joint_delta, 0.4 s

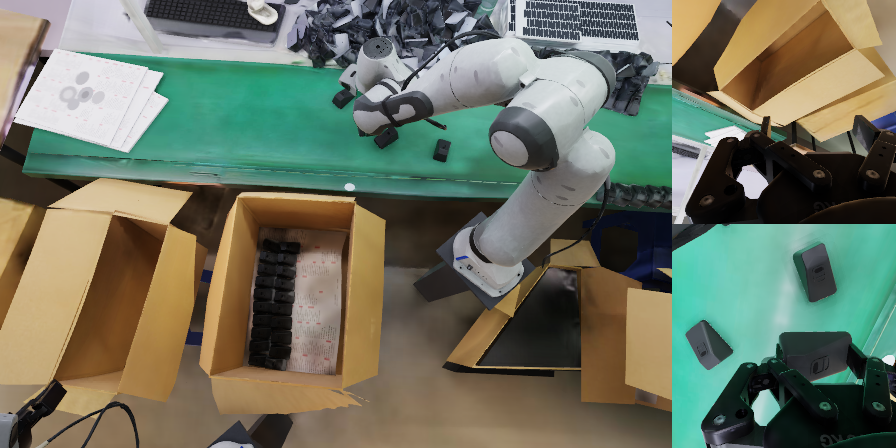R joints 4 10 -2 -136 1 146 -58, 511 -450 103, 1 1 -100, -88 48 0, 68. L joints 1 -63 8 -160 4 126 8, 353 525 406, 50 -2 -87, 2 100 -1, 88. Camera 91 12 1198, 20 -17 -97, -64 -77 0

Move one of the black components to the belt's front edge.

R549606558661471437440460
